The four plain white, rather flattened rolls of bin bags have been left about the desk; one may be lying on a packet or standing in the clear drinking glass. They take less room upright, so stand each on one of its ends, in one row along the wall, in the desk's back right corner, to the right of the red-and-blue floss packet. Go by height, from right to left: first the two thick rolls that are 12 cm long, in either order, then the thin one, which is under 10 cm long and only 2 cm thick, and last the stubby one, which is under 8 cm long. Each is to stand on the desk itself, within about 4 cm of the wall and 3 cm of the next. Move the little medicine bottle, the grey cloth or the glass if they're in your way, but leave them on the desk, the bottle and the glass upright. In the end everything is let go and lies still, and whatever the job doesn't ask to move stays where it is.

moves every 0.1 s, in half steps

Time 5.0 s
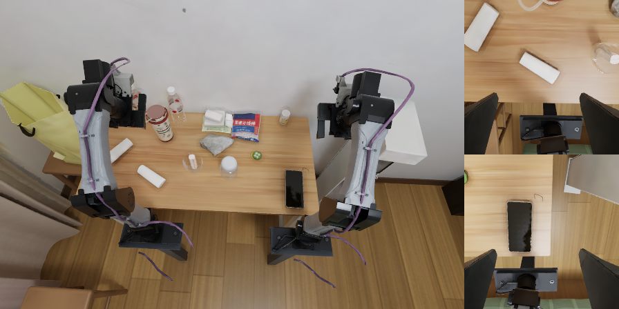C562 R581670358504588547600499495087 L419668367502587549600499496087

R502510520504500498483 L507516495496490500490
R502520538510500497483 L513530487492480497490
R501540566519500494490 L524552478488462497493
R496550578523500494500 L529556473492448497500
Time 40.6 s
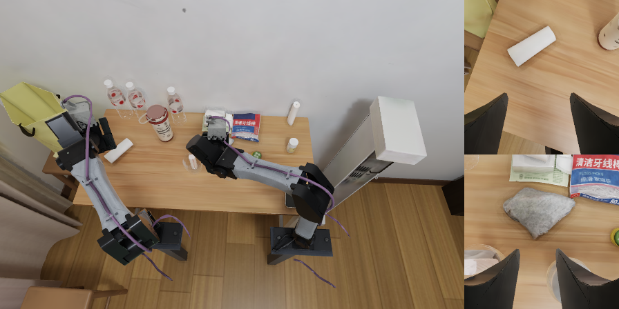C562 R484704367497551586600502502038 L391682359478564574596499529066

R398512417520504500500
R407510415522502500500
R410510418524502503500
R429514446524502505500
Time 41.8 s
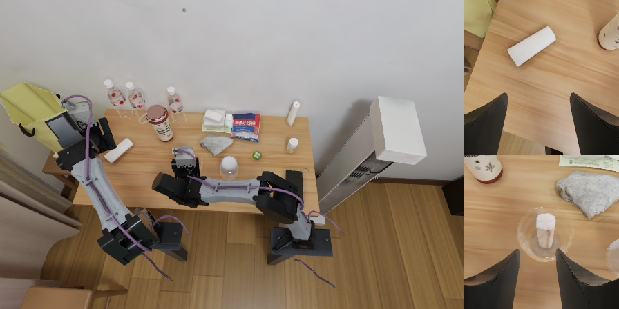C562 R461712354493537593600503507038 L391682359478564574596499529066

R512510499501502494500
R512510499501502492500
R512510499501502492500
R512510499501502492500
R512510499501502494500
R512510499501502494500
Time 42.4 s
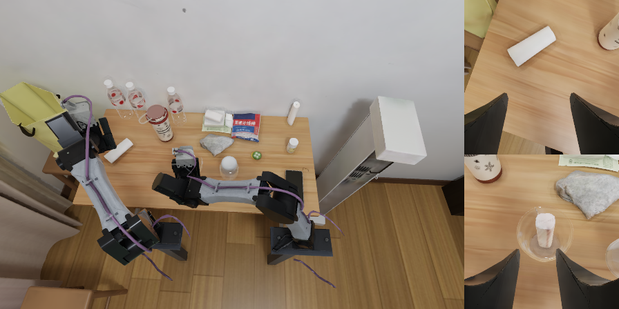C562 R461713353493537593600503507038 L391682359478564574596499529066

R510508499503502494500
R510508499503502494500
R510508499501502494500
R510510499
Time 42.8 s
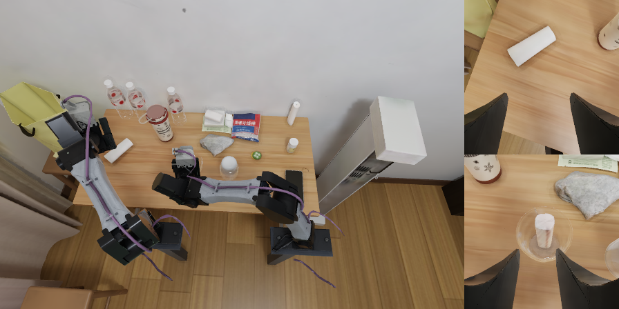C562 R461712354493537593600502506038 L391682359478564574596499529066

R510510499
R508508499
R508508499
R508508499
R508508499
R508508499
R508508499
R508508499
R508508499
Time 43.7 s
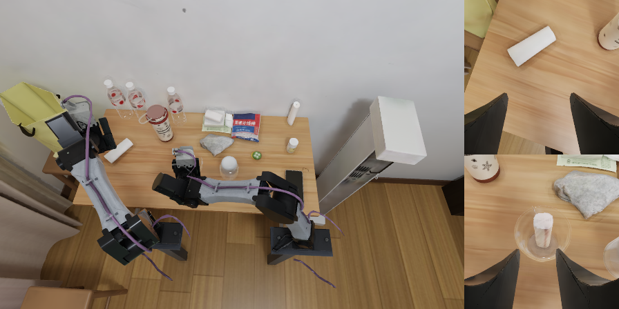C562 R461713354494537593600501506038 L391682359478564574596499529066

R506506501
R504504500
R504502500
hold
R505508511500502500507
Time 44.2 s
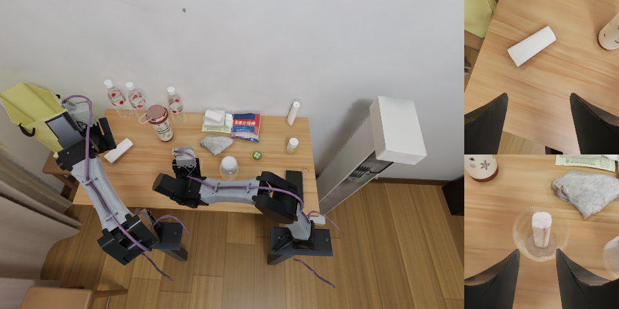C562 R462713354494537593600500506039 L391682359478564574596499529066

R508514521500502500507
R508526539
R509534551
R505538549497498494500
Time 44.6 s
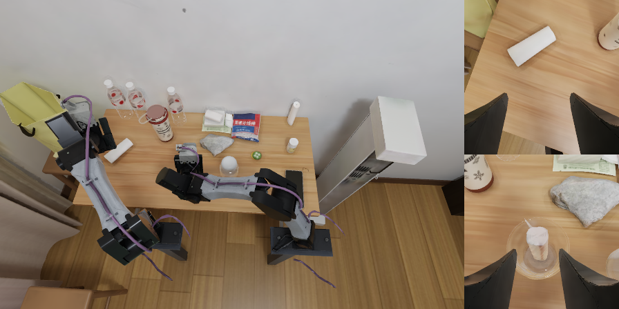C562 R463716361496535593600503503044 L391682359478564574596499529066

R502538540497496492500
R497528526497494494500
R496522516496494496500
R495512508496494496500
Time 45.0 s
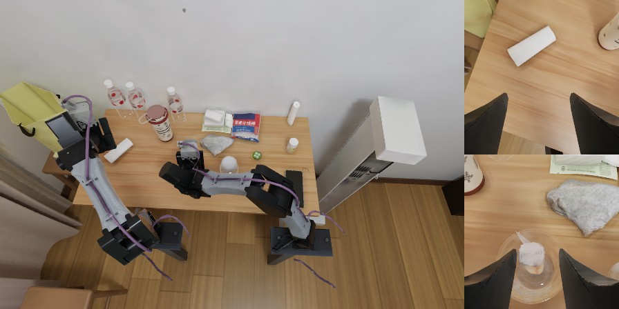C562 R463720365497536593600500503044 L391682359478564574596499529066

R496508504496494498500
R494506501
R494504501
R496502500
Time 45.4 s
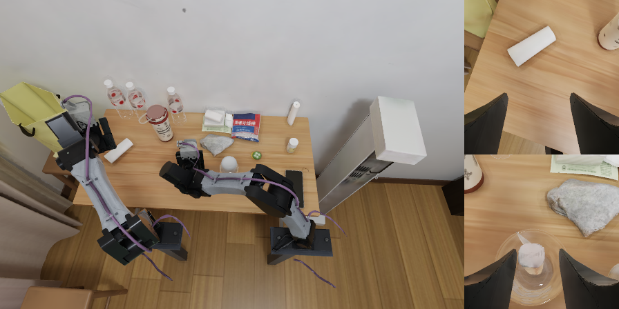C562 R463721366497536593600499504044 L391682359478564574596499529066

R496502500
R496502500
R496502500
R496502500
hold
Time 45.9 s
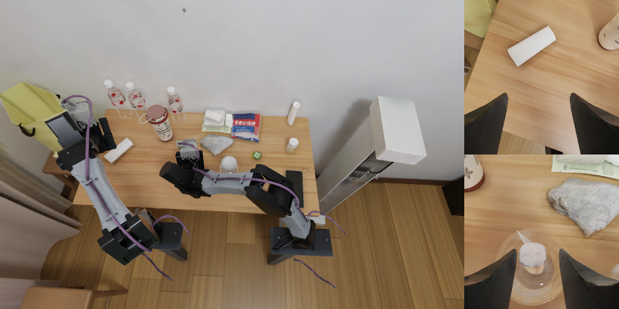C562 R463721365496537593600499505044 L391682359478564574596499529066

hold
hold
hold
hold
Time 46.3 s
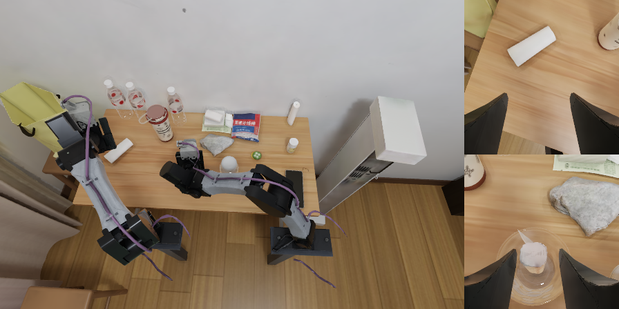C562 R463722365495537593600499506044 L391682359478564574596499529066

R500498502500502502460 L491510505492510503517
R500498502500502502460 L483520510483520504517
R500498500502502502476 L470538519473536509510
R500498500502500500482 L463548526468552513500
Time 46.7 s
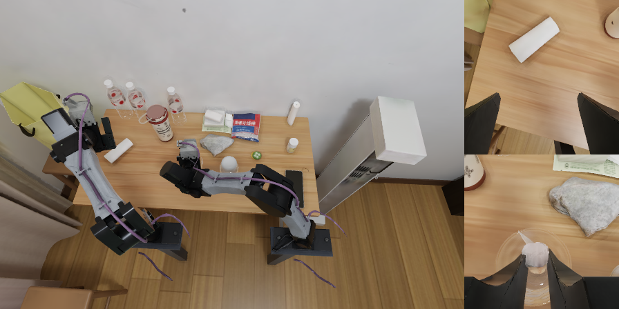C562 R463722366495537593600499506019 L388686360485572568598502519082

R500498500500500500482 L452560533468570513500
R500498500500500500482 L446568536470582513500
R500474500 L443578542479592510500
R498452500 L445584544487598505500
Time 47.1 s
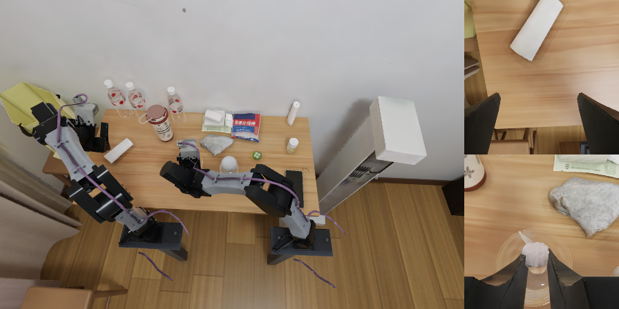C562 R463722366495538592600498506019 L378699365509585552598501482083

R498412500 L451590545500596500500
R494372501503500506490 L455596545508592497500
R485324506506502515490 L473590541514574498500
R483290508508502521490 L486584539518556500500
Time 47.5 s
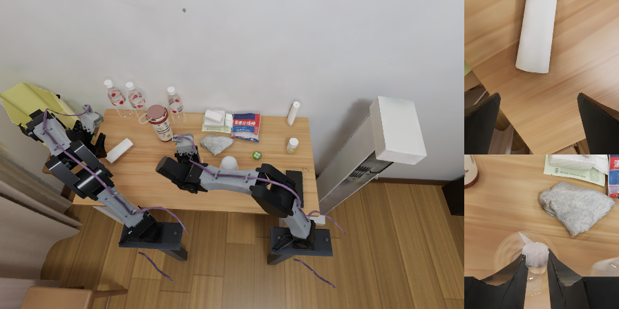C562 R464711365499541591599490506019 L371716370533585542583495445083

R515324548505504525490 L503564528516534500500
R550378582501508524490 L510554521512520499500
R585440608497508514490 L519542508505510494500
R591474606493506509490 L520532502501506492500
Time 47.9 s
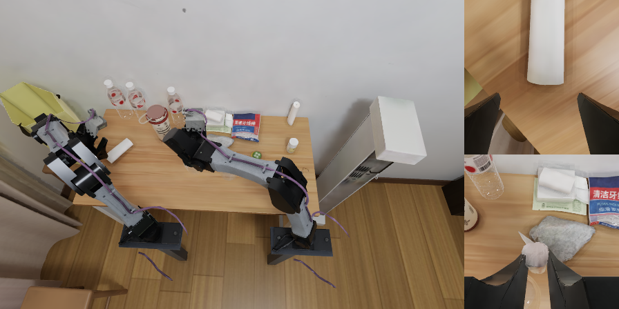C562 R474697380501541591600499499019 L369722373534583544577501437083

R597494589491500505490 L520524500499504492500
R600500579491496505490 L518520500499504494500
R605498572495494506490 L518522500499504494500
R608494566497494506490 L518522500499502492500
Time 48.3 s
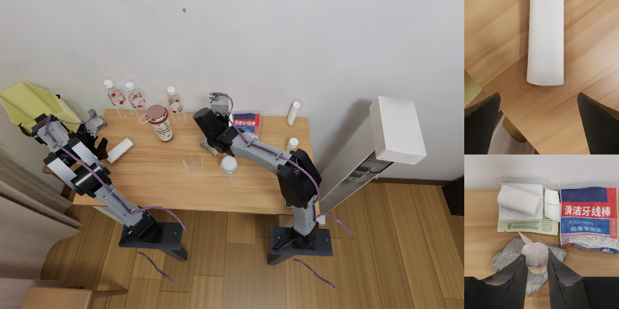C562 R493702396505546589600501494018 L370722373535583544577502436083

R612490558499494506490 L518520500499502492500
R613490552499494506490 L518520500499502492500
R618490545502492504490 L518520500499502494500
R619488539504492504490 L518520500499502494500
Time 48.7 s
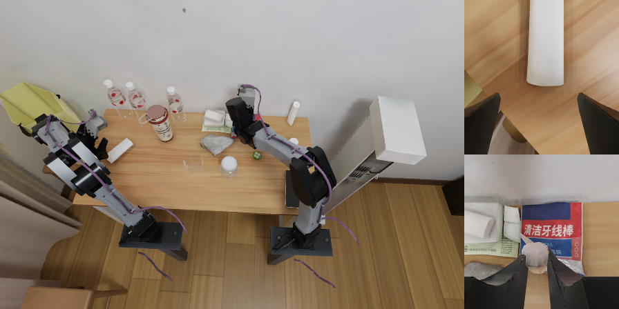C562 R516706407506547588600502491018 L370722373535583544577502436083

R622488529508490503490 L518520500499502494500
R622486523510490501490 L518518500499502494500
R623486511510490499490 L518518500499502494500
R622486507510488497490 L518518500499502494500
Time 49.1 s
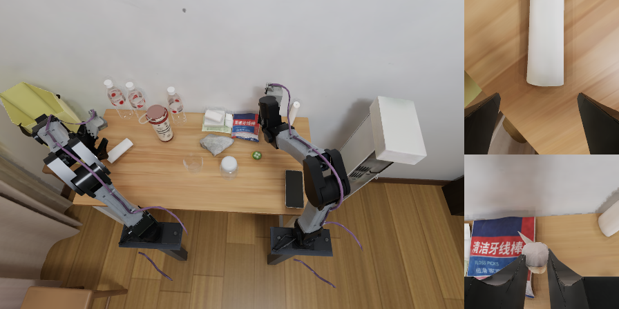C562 R541709412508544589599503489018 L370723373535583544577502436083

R614488502513488495490 L518518500499502494500
R606492501515488496490 L514512500499502494500
R571506512511488495490 L508508501
R542518523509488495490 L506506503
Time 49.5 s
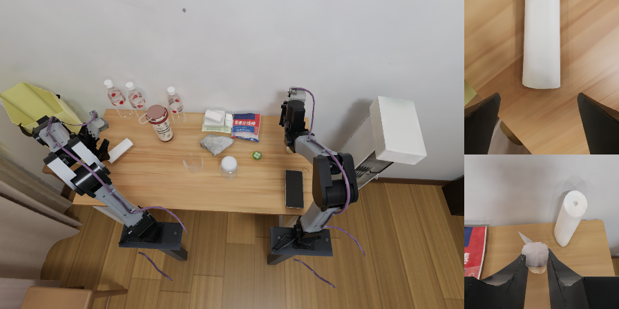C562 R561710414510537592599501489018 L371724373536582544577500436083

R509522529506488497490 L506506503
R495544526498488498490 L506506501
R491536513494492499490 L506506501
R491514507498494502490 L506506501
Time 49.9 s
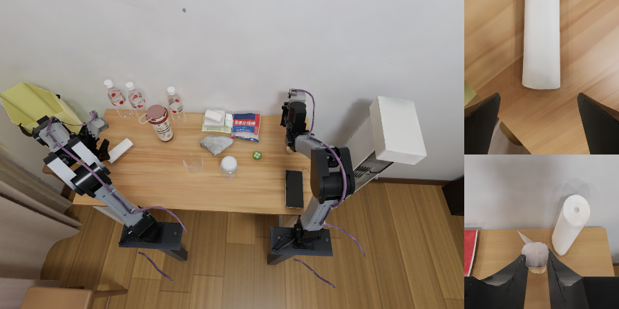C562 R562716417507538592600500492018 L371724373536582544577500436083

R491494507 L506506501
R493490505 L506506501
R493490505 L504506500
R493490505 L504504500
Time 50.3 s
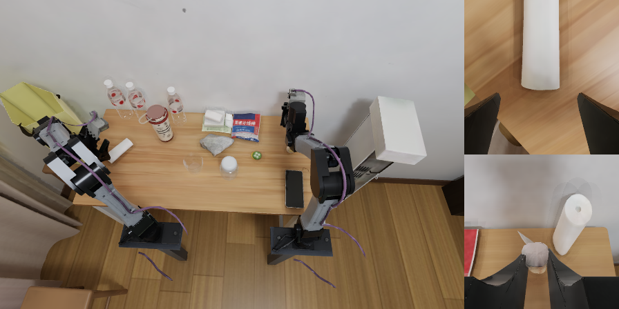C562 R562717417507538592600500493018 L371724373537582544577499436083

R493490505
R493490505
R495490506
R495490506
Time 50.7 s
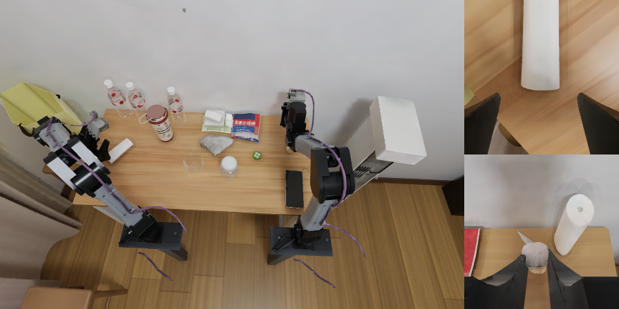C562 R561717417506538592600500494018 L371724373537582544577499436083

R497490506
R497490506
R499490506
R499490506
R499490506
R499490506
R499490506
R499490506
R499490506
R499490506
R499490506
R499492506
R500494504
R500494504
R500494504
R501498510 L502510502
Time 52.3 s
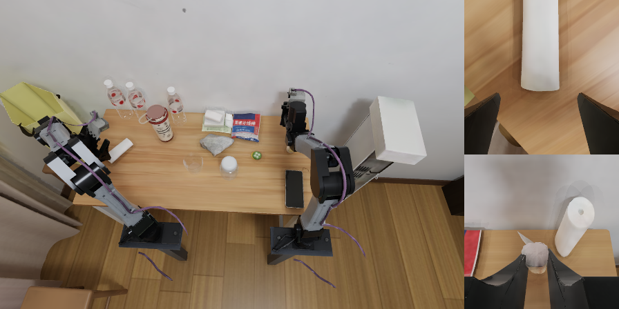C562 R561716418505537593600501494018 L371725373537582544577499436083

R502500518 L504518504
R507508531 L505534507
R508514541 L505544511
R508526541502500502490 L507550511
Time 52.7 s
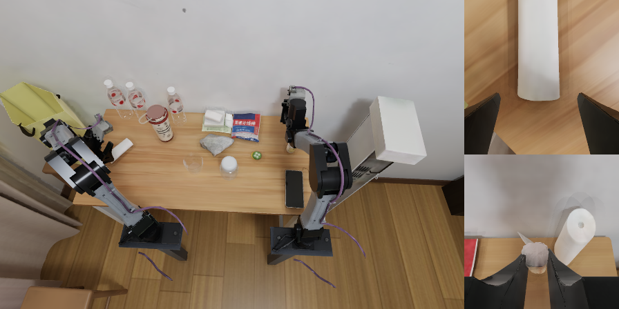C562 R562717423506537593600501494018 L373731374538582543576500435083

R506536537 L507552511
R504540523 L505546509
R501540510 L503538506
R499526506 L501526506
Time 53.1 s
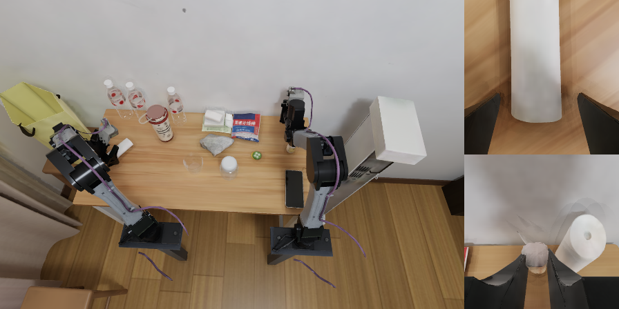C562 R562723426505536593600502494018 L374739375538582543576499435083

R500522502 L499518506
R500518498 L497510506
R500516496 L496504504
R500514496 L496500504
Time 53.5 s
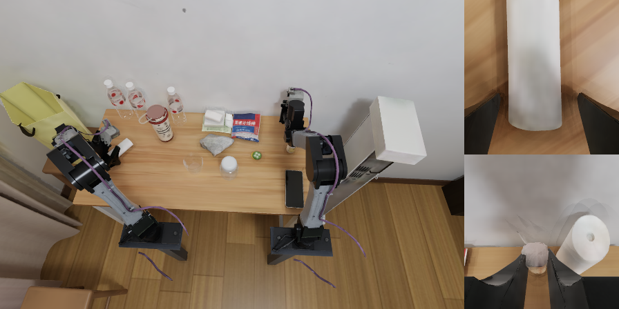C562 R562724427505535593600502494018 L375740375539582543576498435083

R500514496 L496500504
R500514496 L496500504
R500514496 L494498503
R500514496 L494498503
R500512496 L494498503
R500514496 L494498503
R500512496 L494498503
R500510496 L494498503
R500510496 L496498504
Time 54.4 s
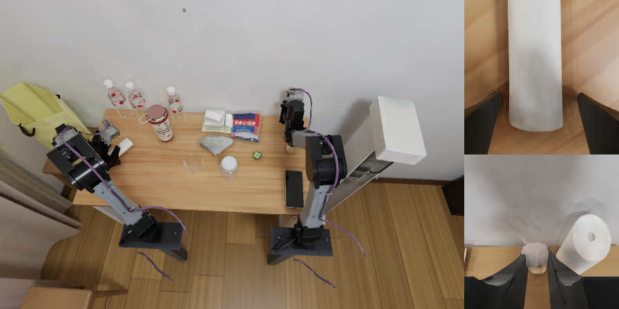C562 R562724427505535593600502494018 L375741375538582543576499435083

R500510496 L496498502
R500510496
R500510496
R500510496
R500508496
R500508496
R500508496
R500508496
R500508496
R500506496
R500506496
R500506496
R500506496
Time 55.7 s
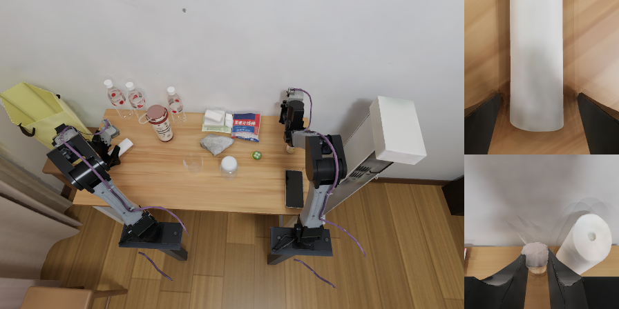C562 R562725427505535593600502494018 L374740376538582543577499436083

R500504498498500500516 L498498500500500502460
R500500500500500500516 L498498500500500500460
R500500500500500500513 L498498500500500500460
L500498500500500500460
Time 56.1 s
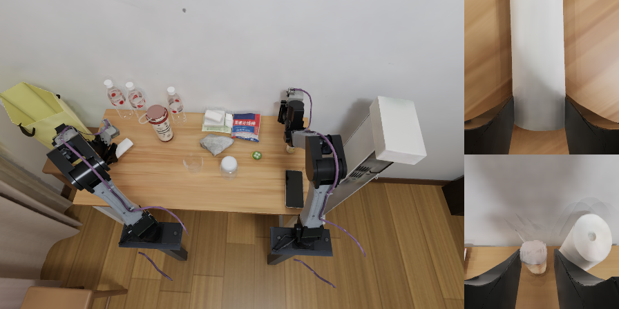C562 R562725427505535593600502494033 L374741376538582543577499436047

R501488492 L498498500500500500460
R500478486 L498498500500500500460
R498454466 L498474502
R497426449 L498450502
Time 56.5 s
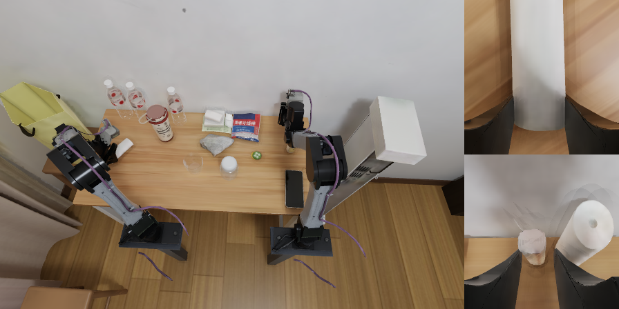C562 R562726424505540592600501494033 L375740375539582542577497436047

R488390426508500503500 L495408508
R476376409511498507500 L488372515507498507490
R433390416507494525500 L492336517515498510490
R386408435503488543500 L497314514519496512490
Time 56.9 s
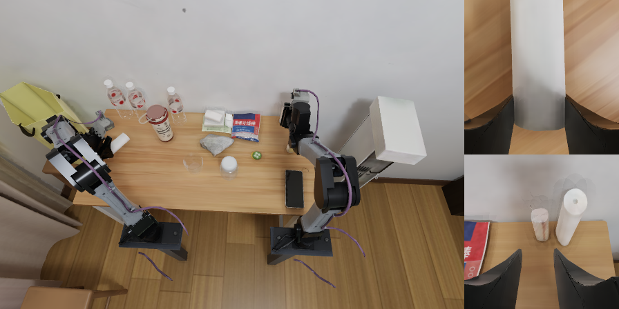C562 R558710411501539592600507495033 L375725375540582541577494437047

R355426450498484556500 L509306509521496510490
R348430455493484564500 L520310504523496509490
R347416459493486568500 L544320503524496505490
R343394463494488570500 L566328503526496503490
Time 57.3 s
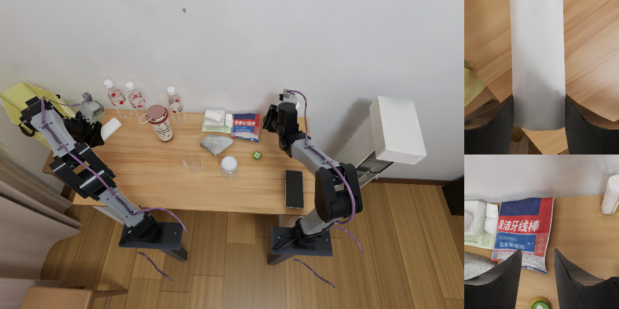C562 R536707402483546587594534501033 L378699374536581547579501438047

R346380455492488572500 L599346515527500495490
R349380445486488571500 L624364525526504487490
R360386441483490567500 L647398538523508476490
R368388437481490564500 L658426543519510470490
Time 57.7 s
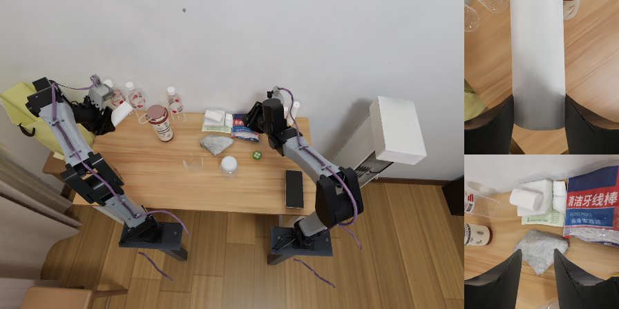C562 R513697394463548580580561500033 L397682379541574553576504435047

R385398443482492556500 L665446540516512464490
R401406451482494550500 L670464526508512459490
R424428478492496537500 L673476515503516456490
R441448502497498526500 L674480507501518454490
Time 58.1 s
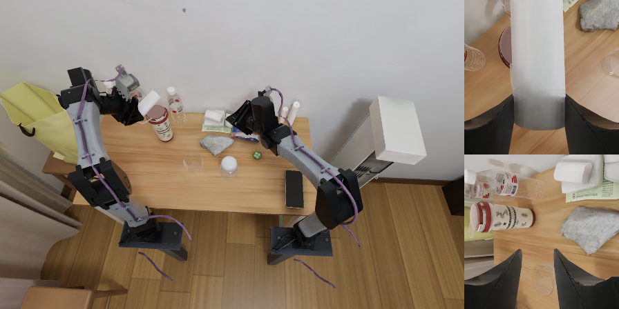C562 R499689389451546574565576495033 L422679387557562553569497428047

R465466508500500514500 L673492501497520453490
R475476503501500508500 L669502496493522455490
R482472498503498506500 L662526493489522457490
R482468498506498505500 L651544494486522458490
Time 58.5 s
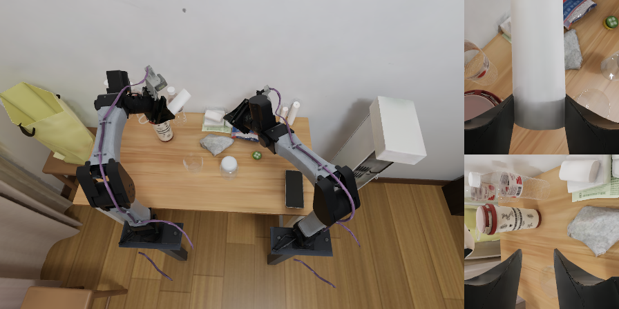C562 R498689390451547573563577493033 L449684392575549545558487419047

R484468498506498505500 L636556485484520464490
R484468498506498505500 L625560477481520468490
R484470496506498505500 L604558469481518472490
R484470498508496503500 L588558467478518476490
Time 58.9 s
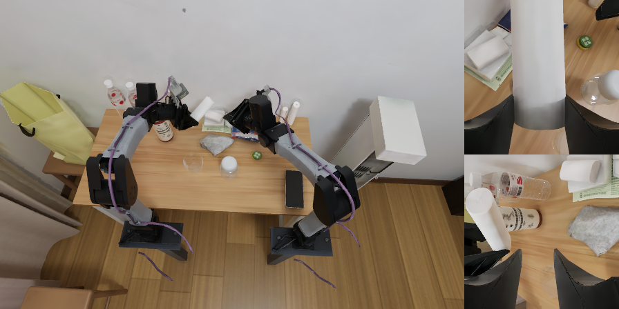C562 R498689390451547573562578493033 L468694391585538536546478414047

R484470498508496503500 L566548467480514482490
R484470496508496503500 L554536470483512486490
R484470496506496503500 L533518475489508491490
R484470496506496503500 L518506484491506493490
